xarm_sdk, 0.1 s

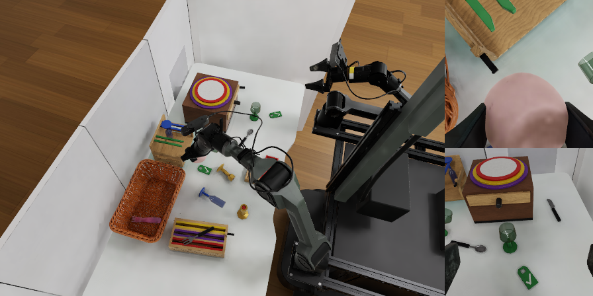R 123 -315 282, 91 0 -42, -3 -100 -6, 100. L 460 55 141, 30 -16 -94, -59 -81 -5, 57. Camera 206 568 1107, 15 -50 -85, -96 -29 0
right.set_servo_cartesian([123.4, -315.1, 281.7, -172.0, -64.9, -9.1])
right.set_gripper_position(850)
left.set_servo_cartesian([459.6, 54.6, 140.8, -177.1, -19.5, -37.2])
left.set_gripper_position(484)

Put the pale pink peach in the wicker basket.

right.set_servo_cartesian([123.4, -315.2, 281.9, -172.1, -65.0, -9.1])
left.set_servo_cartesian([486.4, 88.4, 157.3, -176.3, -22.0, -30.3])
left.set_gripper_position(392)
